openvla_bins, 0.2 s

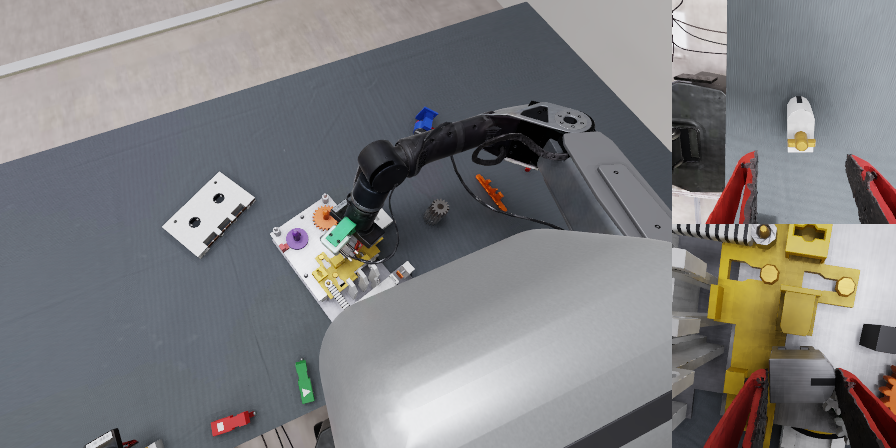R 28 44 713, -22 58 78, -73 -63 26, 33. L -361 424 592, 0 38 93, -49 -80 33, 43. Camera 773, 0 -38 -93

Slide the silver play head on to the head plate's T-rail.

128 128 128 128 128 128 0 128 128 128 128 128 128 114
